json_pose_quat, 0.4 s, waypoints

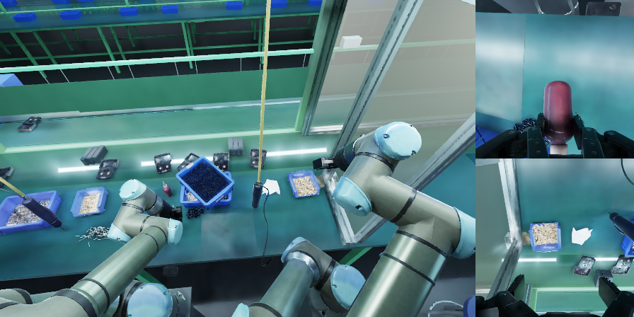R 315 -299 428, 50 0 -87, 1 100 1, 88. L 334 294 96, 9 -24 -97, -9 97 -24, 37. Camera -117 27 999, 66 -3 -75, -8 -100 -3
{"right": {"position": [0.315, -0.299, 0.428], "rotation": [0.257, 0.004, 0.966, 0.002], "gripper": 0.088}, "left": {"position": [0.334, 0.294, 0.096], "rotation": [0.040, -0.048, 0.991, -0.121], "gripper": 0.037}}

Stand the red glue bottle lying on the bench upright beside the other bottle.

{"right": {"rotation": [0.257, 0.003, 0.967, 0.002]}, "left": {"position": [0.388, 0.329, 0.115], "rotation": [0.245, 0.133, 0.945, -0.169], "gripper": 0.000}}
